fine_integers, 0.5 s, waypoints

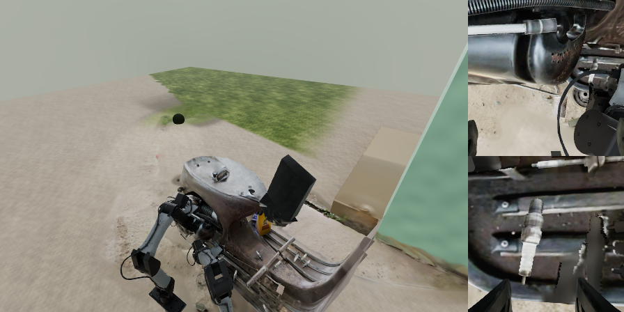R 299 131 47, 57 -4 -82, -12 -99 -4, 46. L 272 273 309, 48 -1 -88, -1 -100 1, 98. Camera -298 -414 1273, 71 48 -51, 56 -83 0
29892,13054,4675,-29901,2027,-9377,4589,27247,27342,30942,30306,-109,7781,9820

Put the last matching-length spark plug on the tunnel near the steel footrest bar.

30729,13655,5962,-29463,2284,-10062,4710,27258,27340,30972,30300,-108,7802,9820
